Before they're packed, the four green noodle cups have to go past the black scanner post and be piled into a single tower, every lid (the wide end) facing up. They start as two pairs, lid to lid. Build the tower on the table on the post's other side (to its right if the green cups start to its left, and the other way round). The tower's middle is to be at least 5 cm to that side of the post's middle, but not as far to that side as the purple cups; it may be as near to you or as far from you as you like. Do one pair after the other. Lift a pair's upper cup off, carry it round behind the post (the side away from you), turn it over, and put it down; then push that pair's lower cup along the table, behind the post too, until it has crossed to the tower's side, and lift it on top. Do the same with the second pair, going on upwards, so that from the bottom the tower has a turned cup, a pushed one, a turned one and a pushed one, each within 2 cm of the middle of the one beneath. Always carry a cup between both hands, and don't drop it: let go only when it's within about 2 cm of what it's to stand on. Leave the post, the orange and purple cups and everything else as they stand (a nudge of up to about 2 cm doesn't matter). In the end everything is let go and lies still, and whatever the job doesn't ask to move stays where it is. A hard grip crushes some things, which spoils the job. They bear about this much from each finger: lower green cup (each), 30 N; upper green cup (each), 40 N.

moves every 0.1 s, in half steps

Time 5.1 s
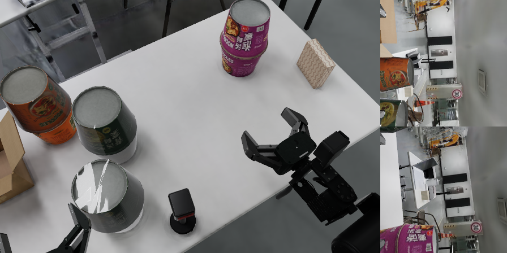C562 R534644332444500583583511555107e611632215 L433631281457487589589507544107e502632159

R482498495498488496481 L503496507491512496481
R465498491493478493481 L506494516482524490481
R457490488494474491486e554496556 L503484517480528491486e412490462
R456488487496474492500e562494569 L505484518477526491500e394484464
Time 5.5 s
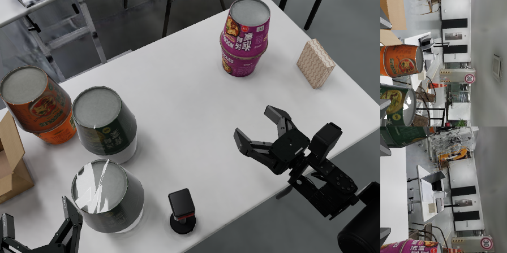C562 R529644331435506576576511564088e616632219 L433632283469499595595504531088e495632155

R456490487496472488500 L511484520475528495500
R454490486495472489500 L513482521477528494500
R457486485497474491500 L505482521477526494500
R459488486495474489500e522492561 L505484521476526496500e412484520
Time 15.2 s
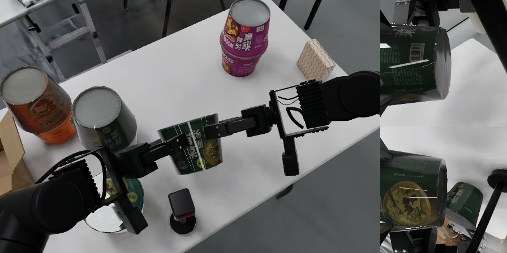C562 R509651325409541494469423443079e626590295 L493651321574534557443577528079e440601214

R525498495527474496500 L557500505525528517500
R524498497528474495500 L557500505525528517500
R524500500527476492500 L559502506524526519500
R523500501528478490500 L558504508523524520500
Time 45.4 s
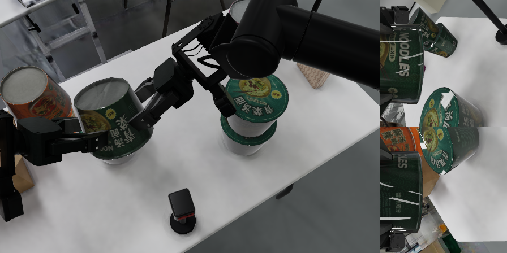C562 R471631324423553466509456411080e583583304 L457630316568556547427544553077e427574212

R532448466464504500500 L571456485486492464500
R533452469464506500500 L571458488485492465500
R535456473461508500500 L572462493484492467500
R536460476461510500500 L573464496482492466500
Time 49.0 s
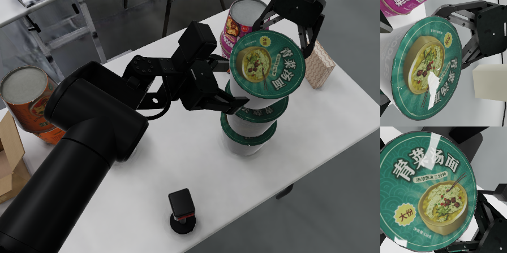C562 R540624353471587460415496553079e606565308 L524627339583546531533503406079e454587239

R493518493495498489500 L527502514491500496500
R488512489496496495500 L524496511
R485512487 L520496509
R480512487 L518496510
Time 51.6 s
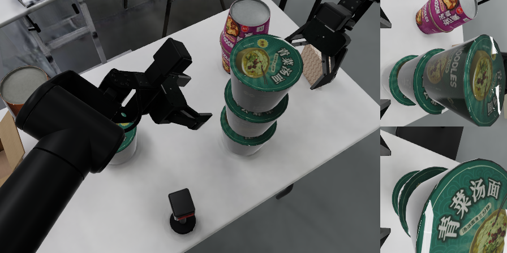C562 R555641352452580464434494575089e623572302 L503640338566564538545506411089e446584235

R534538468493522510500 L433530498500492522500
R532540464492522509500 L435530497498494521500
R526540462492520509500 L436528498498494521500
R523540460493520507500 L432528497498492521500
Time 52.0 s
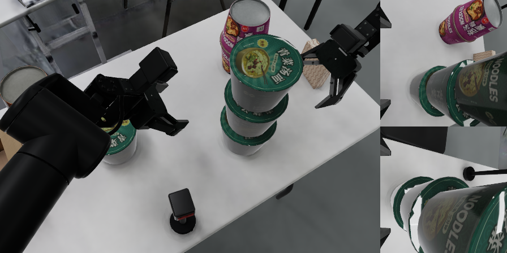C562 R560649345441574469447493585089e634573297 L490645337555574540547512413089e444582233

R519540457493520507500 L430528496501492520500e488506485
R514538454494520508500 L435528492502494518500e487510484
R511540452493520507500 L439528490500494514500
R508538450494518505500 L436526491500496514500
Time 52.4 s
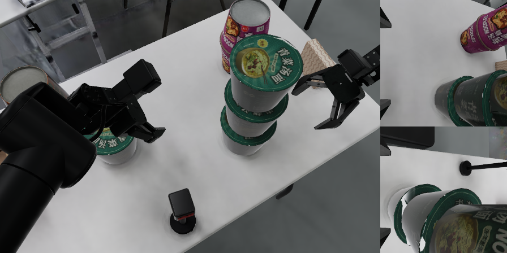C562 R562656337432570476460493592089e641574291 L477651336544579542548518415089e441582229

R503538449494518505500 L434526491502496516500
R496538449494518505500 L432526490502494516500
R494540448495518504500 L433524488503494514500
R488538446495516504500 L434524487504496512500
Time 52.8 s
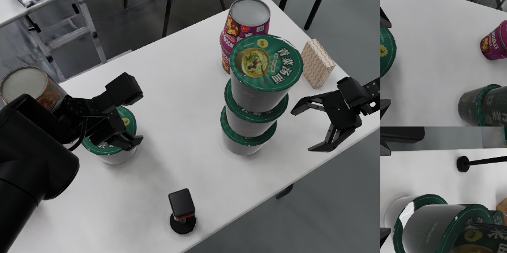C562 R560664328427566484473494596089e646575287 L464655333535583545549525416089e438582226

R485536447495516504500 L432524486504496512500
R479536449495516504500 L434528484504496512500
R479538449493516503500 L434526484504496512500
R473538450493516503500 L433526481504496512500
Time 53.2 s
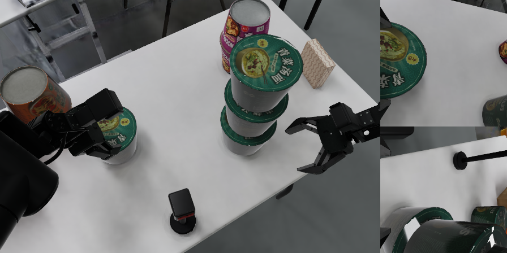C562 R556671320424564492486495599089e647577286 L451660330527584548548531418089e435583222

R466538450495516504500 L433526481505496511500e489518473
R460536451495514504500 L433526481505496511500e491520474
R458538452494514501500 L436524481504494508500
R457534461494514501500 L441518484504496508500
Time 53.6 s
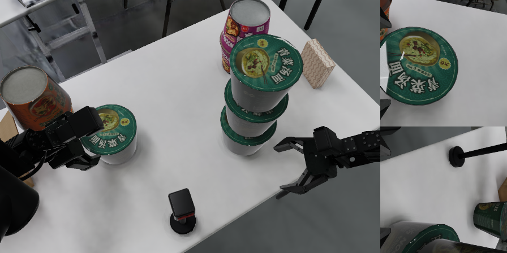C562 R548678312422562500497497600089e644581287 L439664327520584551548537420089e433585217

R460528466494510501500 L447516486505496506500
R469522474497508501500 L457514488504496505500
R482512483 L475512490
R485510487497504501500 L482508495
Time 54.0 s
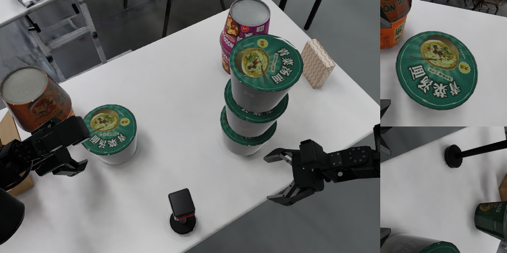C562 R542682308422562503503499600089e641585288 L432666325517583553548540422089e432586215

R484510492 L480508494502500504500
R481510489498504499500e495518497 L478510493
R485508494e496516495 L483508493
R486506493499504502500 L485506494502498501500
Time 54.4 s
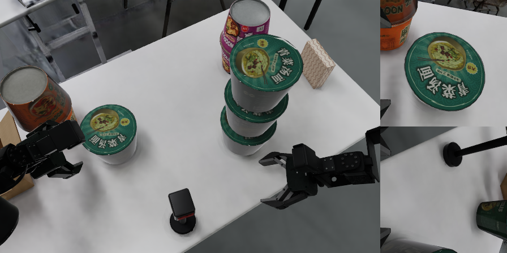C562 R539684306422562505505499600089e640587288 L429667324516583554547541422089e432586214

R487506494 L483508493
R487506494 L482508495502498504500
R488506499500504500500 L485506497
R494504501 L492504497
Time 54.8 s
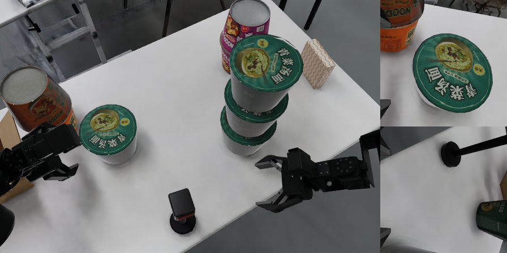C562 R537685305422562506507500600089e639589288 L427668323515582555548543423089e431587213

L497504498
L496502499
L496502499
L496502499
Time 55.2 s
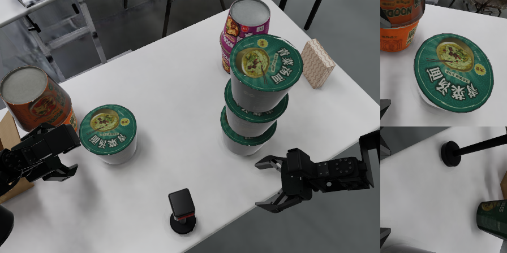C562 R537685305422562506508500600089e639589288 L426668323514582555548543423089e432587213

hold
hold
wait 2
L507522507502500501485
R498500499 L514542515503502502485
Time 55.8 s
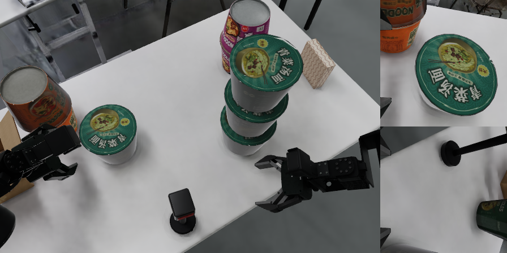C562 R537685305422562506508500600089e639589288 L426670324514582556547545424081e433588215

R499500497500502500500 L524554519502504504489
L521552519
R499500497500504500500 L524544519503502502500
R501500498 L525538520
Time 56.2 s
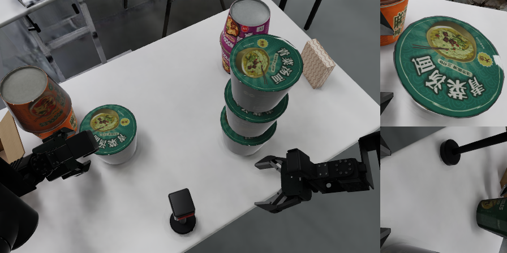C562 R537685305422562508510499600089e639589288 L431680328513581558545547424075e439593220

R499500497 L526528518
R500500500500504500500 L531516519501500503500
L536504522504512508500
R499500497 L546500524508524510500
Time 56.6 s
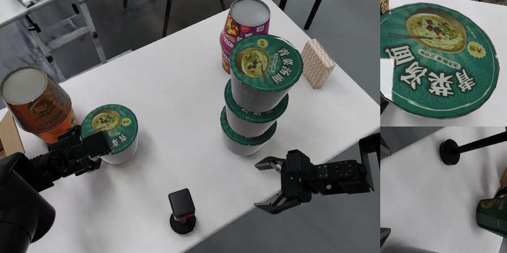C562 R537685305422562509511500599089e639589288 L437683332513580559539551423075e443595224

L557496527510532510500
R499500497500504500500 L561494524512534511500
L567494519509534508500
L571494512508534506500
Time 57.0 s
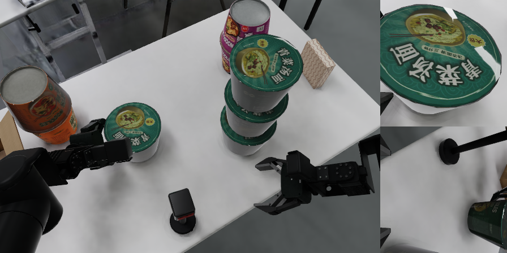C562 R537685305422562510512500599089e639589288 L450682336523576560516558420075e448596229

R500500500500502500500 L573496506505532503500
L572498501502530501500
L543498500500516500500
R500500500500502500500 L536500498499512502500
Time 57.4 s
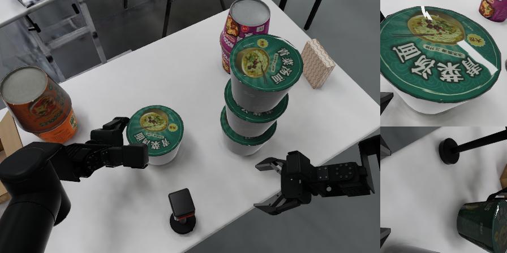C562 R537685305422562510513500599089e639589287 L461681336532576557502560420075e452596232

L539500493497516501500
L547498491497518498500
L528498497498510499500
L518500495497506501500
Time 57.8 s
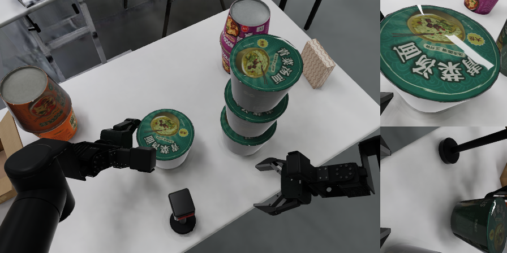C562 R537685304422562511513500599089e639589287 L468682334537576553495558419075e454596234

L521500495497508501500
L525500495497508501500
R498500499 L519500496497506501500
L519498496498506499500
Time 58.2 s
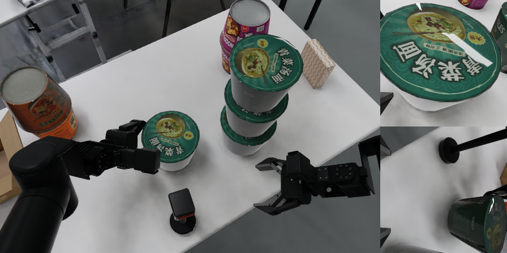C562 R537685304422562511514500599089e639589287 L471682333539577550492557418075e454596234

R499500497500502500500 L521498495498506499500
L519500496497506501500
L516500494497506501500e507508500
L511498498e506508499
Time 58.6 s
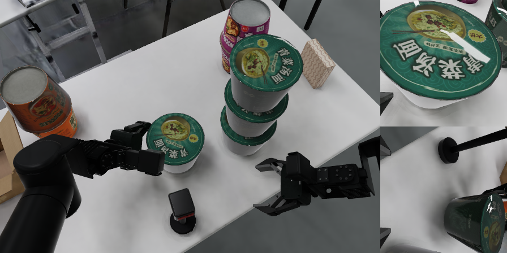C562 R537685304422562512514500599089e639589287 L474682332541578547488556418075e455597234

L509496501
L503498502
hold
hold
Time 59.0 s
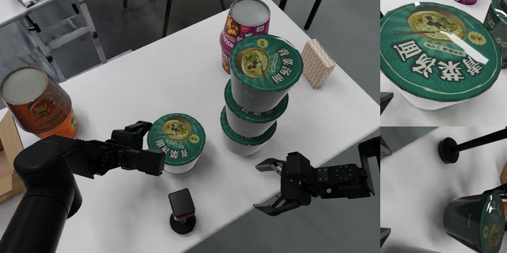C562 R537685304422562512514500599089e639589287 L474682332541578547489556418075e455597234

L504498501
hold
hold
hold
